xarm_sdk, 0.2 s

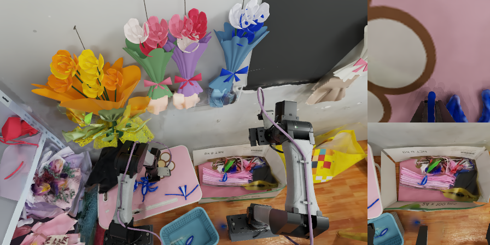R 272 -324 771, 44 -1 -90, -2 -100 0, 90. L 314 179 308, -2 1 -100, -100 -9 2, 6. Camera -93 12 1455, 57 -3 -82, -10 -99 -3
right.set_servo_cartesian([271.7, -324.5, 770.7, -179.7, -26.3, -1.5])
right.set_gripper_position(850)
left.set_servo_cartesian([313.6, 178.8, 308.3, 179.1, 0.7, -84.7])
left.set_gripper_position(54)

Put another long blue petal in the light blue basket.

right.set_servo_cartesian([271.6, -324.4, 770.6, -179.7, -26.3, -1.5])
left.set_servo_cartesian([309.1, 177.1, 370.7, 179.7, 0.4, -84.7])
left.set_gripper_position(0)
